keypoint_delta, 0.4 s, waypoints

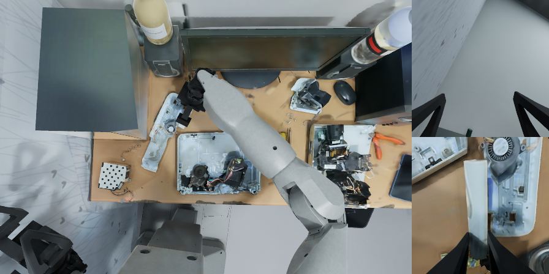R -51 901 166, -20 97 -13, -89 -12 44, 24. L -306 400 -115, -2 -73 69, 90 -31 -31, 90. Camera 957, 0 100 5, 100 0 0

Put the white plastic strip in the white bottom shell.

R516435439491501508504501505 L500500500496501501504498498
